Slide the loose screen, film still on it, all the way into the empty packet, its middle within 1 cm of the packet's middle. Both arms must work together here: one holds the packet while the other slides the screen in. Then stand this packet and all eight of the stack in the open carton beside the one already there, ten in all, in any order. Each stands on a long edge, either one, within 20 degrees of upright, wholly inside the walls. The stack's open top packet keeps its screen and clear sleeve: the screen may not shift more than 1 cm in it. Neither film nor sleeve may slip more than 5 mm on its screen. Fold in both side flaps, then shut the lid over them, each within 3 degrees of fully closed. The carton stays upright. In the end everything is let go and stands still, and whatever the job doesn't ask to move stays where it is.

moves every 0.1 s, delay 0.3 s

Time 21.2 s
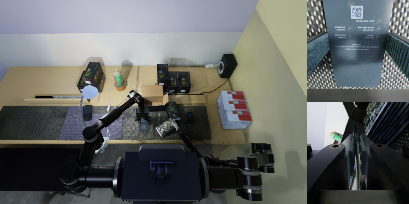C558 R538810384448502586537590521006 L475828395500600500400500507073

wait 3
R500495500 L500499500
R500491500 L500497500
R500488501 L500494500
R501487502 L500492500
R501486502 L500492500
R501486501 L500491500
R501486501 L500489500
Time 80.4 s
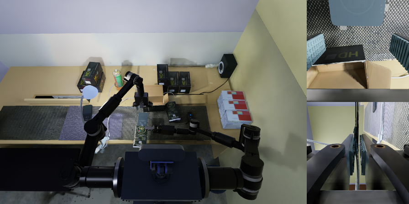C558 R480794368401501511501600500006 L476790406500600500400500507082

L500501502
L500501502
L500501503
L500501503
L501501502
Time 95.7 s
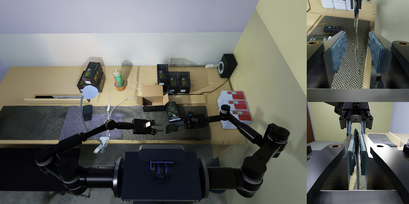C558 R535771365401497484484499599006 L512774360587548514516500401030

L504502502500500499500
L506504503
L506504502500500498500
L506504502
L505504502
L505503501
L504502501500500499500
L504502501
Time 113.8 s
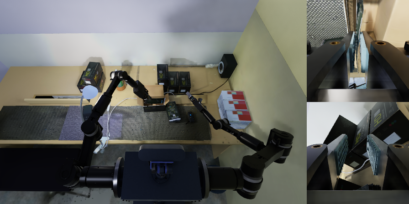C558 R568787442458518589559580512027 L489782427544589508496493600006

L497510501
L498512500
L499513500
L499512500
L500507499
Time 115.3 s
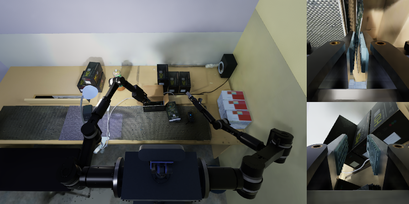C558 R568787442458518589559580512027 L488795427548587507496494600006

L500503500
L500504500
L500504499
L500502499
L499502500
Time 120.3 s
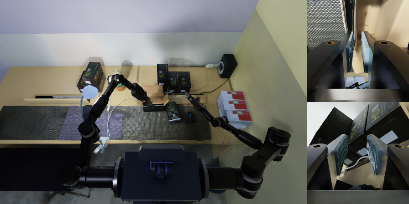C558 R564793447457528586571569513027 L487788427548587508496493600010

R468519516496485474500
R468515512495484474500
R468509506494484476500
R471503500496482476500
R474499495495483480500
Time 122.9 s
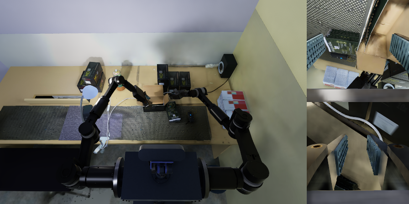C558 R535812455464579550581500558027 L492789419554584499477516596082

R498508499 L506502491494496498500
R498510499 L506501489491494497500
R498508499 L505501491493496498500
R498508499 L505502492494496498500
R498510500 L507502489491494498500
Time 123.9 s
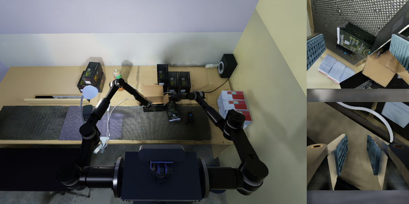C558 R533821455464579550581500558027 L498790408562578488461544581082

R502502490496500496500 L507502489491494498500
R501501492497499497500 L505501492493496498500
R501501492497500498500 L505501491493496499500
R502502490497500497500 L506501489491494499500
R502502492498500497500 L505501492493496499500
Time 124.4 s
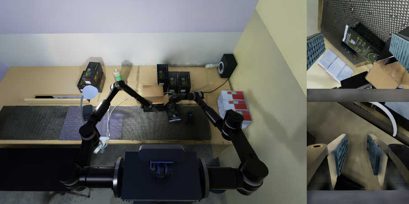C558 R533823453467581548581499558027 L501791404566574483456555571082

R502501493497500498500 L504501493494496498500
R502501492496500498500 L505501492492495498500
R501501492497500498500 L504502491492496499500
R501500493 L504502492493497499500
R502500493499499499500 L505501492494497499500
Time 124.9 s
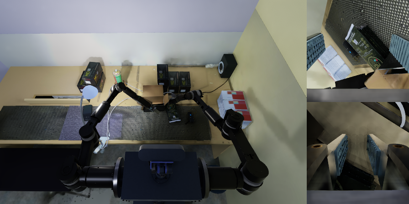C558 R534823448470585543582500558027 L503791399569569479451566557082

R502501493 L505501493494496499500
R502501494499500499500 L504500494495497499500
R502501495 L502501495495497499500
R501500494 L503501495495498499500
R502500495 L503500495496498499500
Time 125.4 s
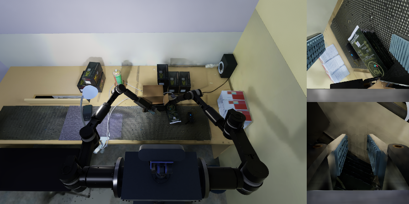C558 R533823445471587541581500558027 L505791395572565475449573545082

R502501496 L503500496496498500500
R502501496 L502501496497498500500
R502501496 L502501497497498499500
R501501497 L501500497
R501501497 L501500498498499500500
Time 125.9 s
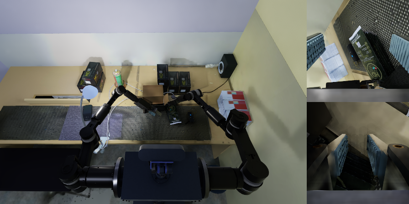C558 R533823443471587541581500558027 L507792393573563473448577538082

R501501497 L501500498497499500500
R501501497 L502500497
R501501497 L502501497498499500500
R501501497 L501501498498499500500
R501501497 L501500498498499499500
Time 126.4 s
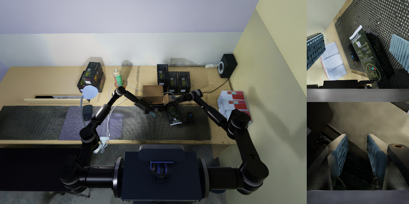C558 R534823442471587541581500558027 L507792392574561473448579533082

R501501497 L502500498498499499500
R502501497 L502500498498499500500
R501501497 L501500498498499500500
R501501497 L501500498498499500500
R501501497 L501501498498499500500
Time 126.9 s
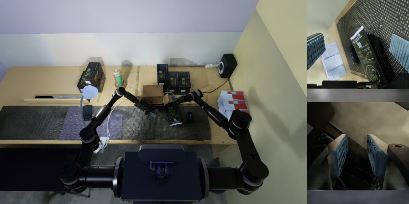C558 R534823440471587541581500558027 L508792390575559472448580529082

R501501497 L502500498498499500500
R501501498 L501500498
R501501499
hold
hold
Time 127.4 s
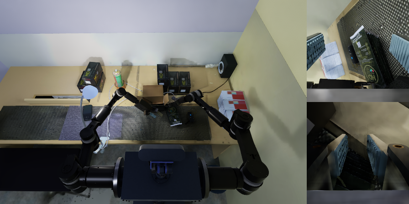C558 R534823440471587541581500558027 L509792390576559471447581526082

R501501499
hold
R501501493497502498500 L503501495493497499500
R502501487495504496500 L506502489486493499500
R501501490497502497500 L504502492490495500500
R501501490497502498500 L505501492492496499500
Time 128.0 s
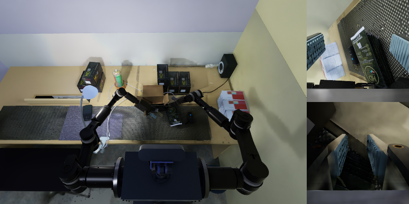C558 R535823439473588540583500556027 L509792389577557470447582521082

R502501487496504497500 L507501489488494499500
R502501489496503497500 L506502491489495499500
R501501488496502497500 L506502491489496499500
R501500487495504497500 L507501489487495499500
R501500491496503498500 L505501491492496499500
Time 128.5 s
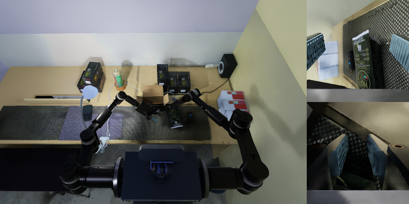C558 R536824433480592535586499551027 L512793383580549467447585498082

R501500490496502498500 L504502492491496500500
R502500488496503498500 L505502490487495500500
R501500489497503498500 L505501491490496499500
R502500490496503498500 L506501491489496499500
R502500488495504497500 L507502489486495500500
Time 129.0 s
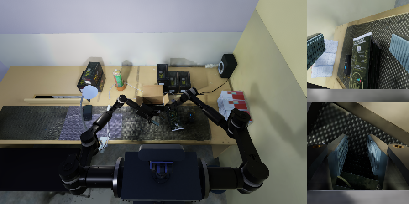C558 R537824427486595528589500546027 L515794378584542464448582475082

R501499491496503498500 L505502491489496500500
R501500490496503498500 L505501491490496499500
R502500488495504498500 L506502489487495499500
R501500489496502498500 L505502491489497500500
R502499490496503498500 L505501491489497500500
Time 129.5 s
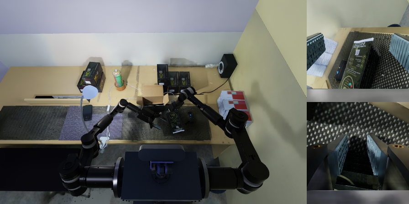C558 R538824421491597522591499540027 L518794373587533463452575455082

R503500488495504498500 L507501488486495500500
R501500490496503499500 L505501491489496500500
R501500490496503499500 L504502492489497500500
R503500488495504498500 L506502489485496500500
R501500491496503499500 L504501492489497499500
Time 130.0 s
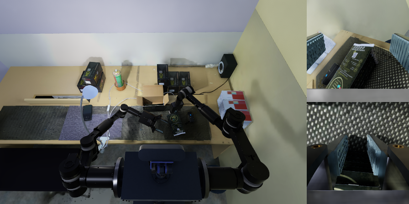C558 R539824415495599514594499535027 L521795367589525463456562435082

R501500491 L504501492490497500500
R502499488 L505501490487496500500
R503499490 L504501491489497500500
R504500491 L504501491488497500500
R504500488501499500500 L505501488485496500500
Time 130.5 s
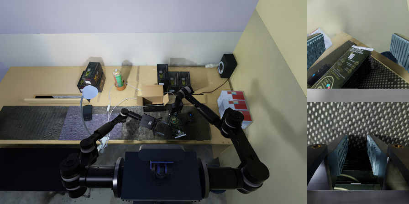C558 R539824409497600509595500532027 L524796362592516464460545420082

R503500492 L503501492490497500500
R503500492500498500500 L502502493490497501500
R503500489 L504501491486496501500
R503500491 L503501492489497500500
R503500491500498500500 L502501491488497500500
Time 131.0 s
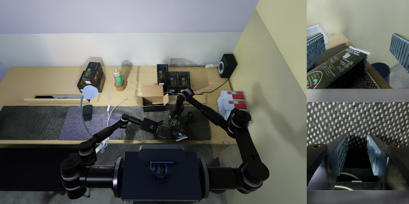C558 R540824404497599509594500534027 L526796358594510467465525410082

R504500488 L503502489484496501500
R503500492 L502502493490497501500
R503500492500499500500 L502501493491498500500
R503500488500498500500 L503501491487497500500
R503500490 L503501492489497501500
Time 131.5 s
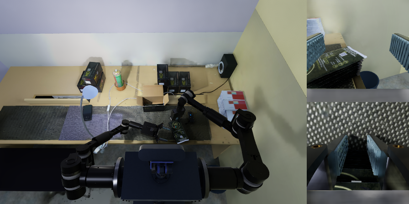C558 R542824399497600509593500536027 L527797353595504470470504405082

R504500491500498500500 L502501492488497501500
R504500488 L503502490484497501500
R503500492 L502502493490498500500
R503500492500499500500 L502501493491498500500
R504500489500498500500 L502501491486497501500
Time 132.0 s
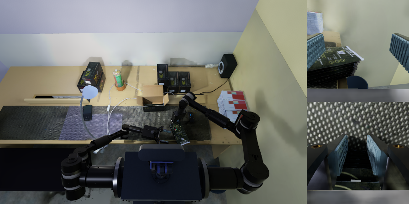C558 R543824393496600509592500539027 L529797348597499475476479405082

R504500490 L502501492489497501500
R504500491500498500500 L502502493488497501500
R504500489 L503502491484497501500
R503500492 L502501493490498500500
R501500497 L501502493489498500500
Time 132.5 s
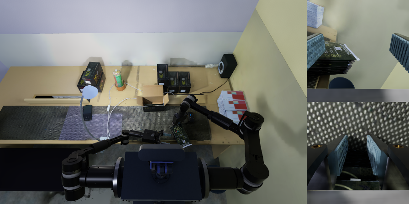C558 R545824388496600509591500542027 L530798344598496481481459411082

L502503491483497501500
L503503490482497501500
L503503490482497501500
L503504491482497501500
L502505491482496501500
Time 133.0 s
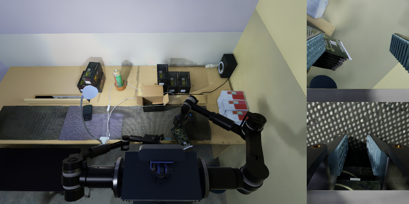C558 R545824386496600509591500542027 L531798340599493486485438423082

L502506492481496501500
L503507493481497500500
L503509495482497500500
L503510496482497501500
L502512500484498501500
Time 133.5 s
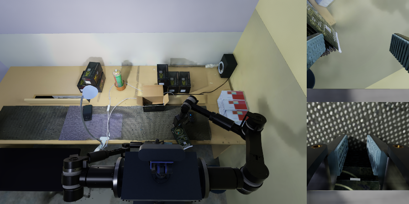C558 R545824386496600509591500542027 L532801336600492496491413451082

L502513502486498501500
L502512503489497501500
L502511504492498501500
L501510504493499501500
L501509504494499501500
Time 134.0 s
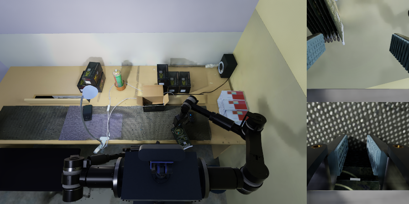C558 R546824386496600509591500542027 L534806335600493502494403476082

L501508504495499501500
L501508504496499501500
L501507503497499501500
L501506503497499501500
L501505503496499501500
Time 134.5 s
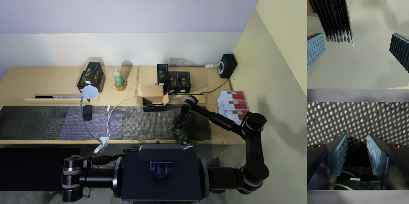C558 R546824386496600509591500542027 L534812338600496506496401488082

L501503502
L500503502
L500504502499500500500
L501504502498500500500
L501503502498499501500
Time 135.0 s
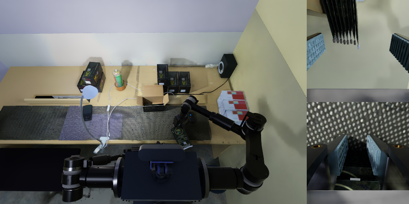C558 R546824386496600509591500542027 L535815339600498507498400492082

L500503502
L500503501499500500500
L501502501
L501502502499500500500
L500502502
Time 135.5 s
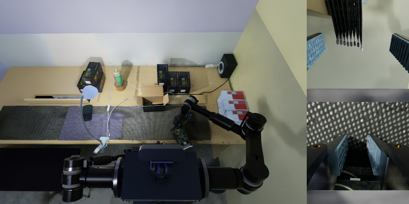C558 R546824386496600509591500542027 L535817340600499508499400495082

L500502501499499501500
L500502501
L500502501499500500500
L500502501
L500503502499500500500
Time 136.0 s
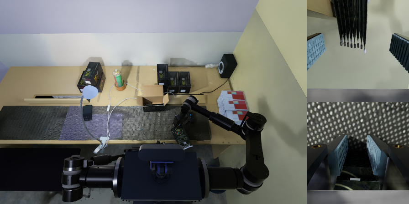C558 R546824386496600509591500542027 L536817341600499508499400497082

L500502501
L500502501499500501500
L500502501
hold
hold
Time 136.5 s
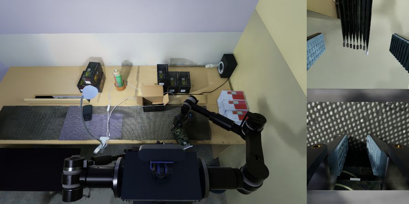C558 R545824386496600509591500542027 L535819341600500509500400500082

hold
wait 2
R499497504500499500474 L506500500
R497494508500499500474 L512500500
R497495508500500500484 L513499499
R497493509 L512499499
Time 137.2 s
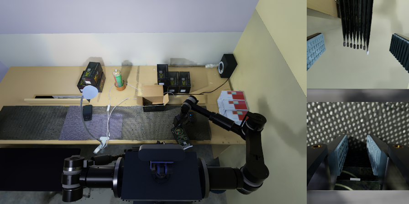C558 R545824385496600508590500543017 L536819341600500509500400500082

R497492510 L512500499
R497494508 L509500500
R498494507501501501500 L508500500
R499493508 L508500500
R500493509 L507500500
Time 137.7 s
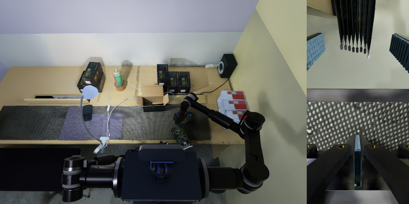C558 R545821390496600508591500542000 L542819341600500508500400500082

R501494508501501501500 L506500500
R502494506502502502500 L505500501
R502495506 L505500501
R502496506 L504500500
R501496505501501501500 L503500500
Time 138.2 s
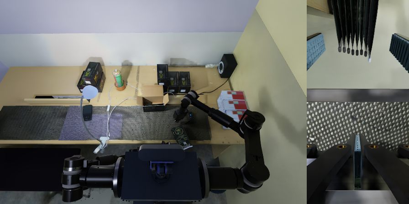C558 R545818393495599510591501541000 L545819341600500508500400500082

R502496504 L503500501
R502497504501501501500 L503500501
R501497504 L503500500
R501497504501501501500 L502500500
R501498503 L502500501
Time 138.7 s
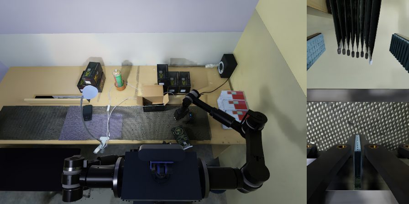C558 R545816396493599511592501540000 L547819341600500508500400500082

R502498502
R501498502 L502500500
R501498503501501501500
R501498502 L502500500
R501498502
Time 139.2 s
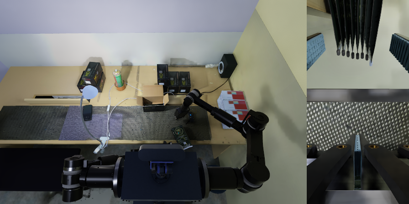C558 R546815397493599512592502539000 L548819341600500508500400500082

R501499502 L501500500
R501499502500500501500 L501500501
R501498502 L502500501
R501498503501501501500
R500498502 L501500500
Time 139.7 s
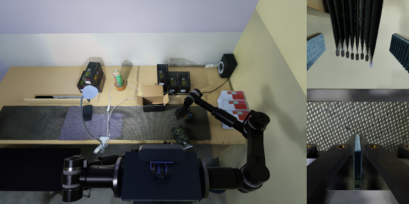C558 R546814398491599513592503538000 L549819341600500508500400500082

R501499502 L501500500
R501499502 L502500500
R501498502
hold
hold
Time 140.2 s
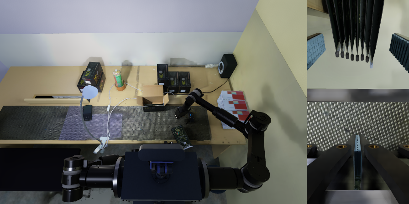C558 R547813399490599514593504538000 L550819341600500508500400500082

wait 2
L501500500499499500493
L500500501499499500493
L500501501500500500486
L501500500500500500486
L500500500500500500486
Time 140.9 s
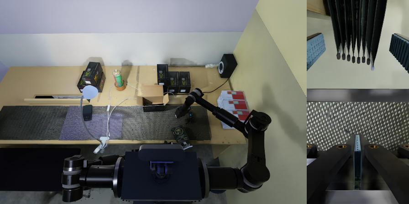C558 R546813399490599514593504538000 L550819342600501509501400501076

L500500500500500500486
L500500500500500500486
L500499500500500500486
L500500500500500500486
L500500500500500500486
